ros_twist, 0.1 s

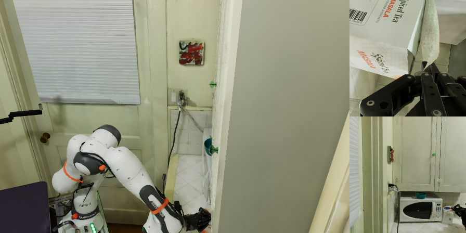R 544 -304 155, 98 9 -17, 16 11 98, 2. Camera -6 -1235 1396, 30 79 -54, 93 -36 0

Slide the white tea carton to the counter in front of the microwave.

twist: {linear: {x: -0.062, y: 0.051, z: 0.001}, angular: {x: -0.01, y: 0.01, z: 0.03}}
gripper: {position: 0.000}
